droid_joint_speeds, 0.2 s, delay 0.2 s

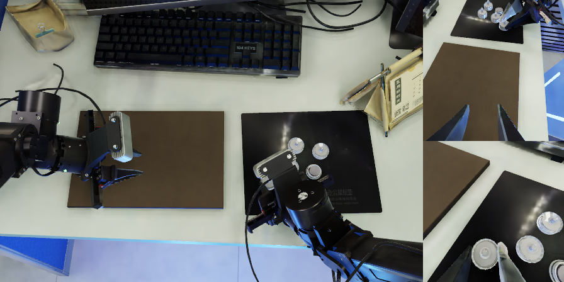R joints 41 92 24 31 9 5, 288 -87 29, 68 40 -62, 50 -86 0, 29. L joints -3 93 52 -32 49 68, 299 157 93, 13 -77 -62, -98 -18 2, 32. Camera 23 -9 861, 38 4 -92, 3 -100 -3

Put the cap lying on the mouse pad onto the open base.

[-0.45, -0.27, 0.19, -0.81, -0.31, -0.29, 0.79, 0.00, 0.00, 0.00, 0.00, 0.00, 0.00, 0.63]
